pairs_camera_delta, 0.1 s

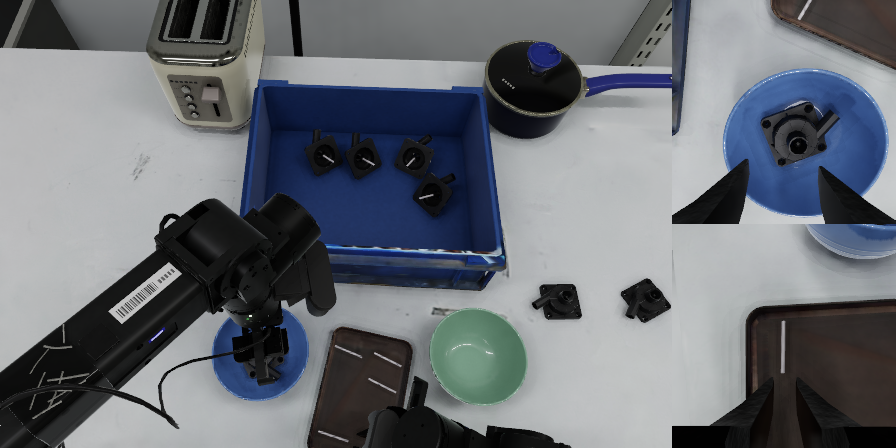R 36 282 687, -61 18 77, 29 -86 43, 14. L -90 125 665, 3 44 90, 17 89 -43, 39. Camera 776, 0 -44 -90

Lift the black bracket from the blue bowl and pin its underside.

R: position x=+0 y=+0 z=+0 grip=-1 | L: position x=-7 y=+8 z=-1 rotation rx=-0.4 ry=-0.2 rz=+1.9 grip=-1
